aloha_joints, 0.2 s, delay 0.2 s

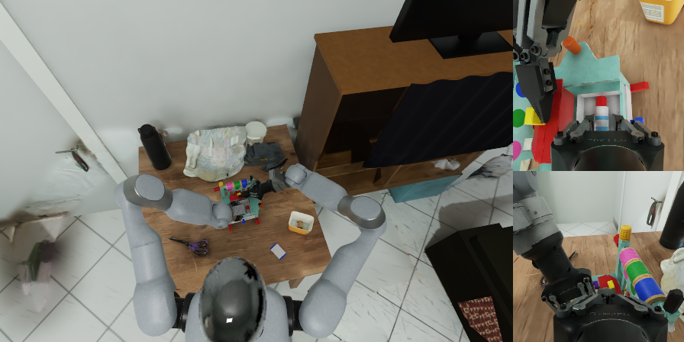R joints 28 57 -90 78 73 4 -47, 512 36 195, -6 83 -55, 100 8 0, 0. L joints -46 -70 117 -111 -96 19 -21, 492 23 93, 46 -27 -85, -88 -27 -39, 28. Camera -81 -37 1403, 52 0 -86, 3 -100 2
[-0.809, -1.226, 2.035, -1.935, -1.673, 0.327, -0.363, 0.27, 0.492, 0.999, -1.568, 1.361, 1.267, 0.066, -0.823, 0.00]

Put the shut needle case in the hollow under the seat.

[-0.873, -1.210, 2.014, -1.994, -1.710, 0.360, -0.367, 0.28, 0.492, 0.999, -1.568, 1.361, 1.267, 0.066, -0.823, 0.00]
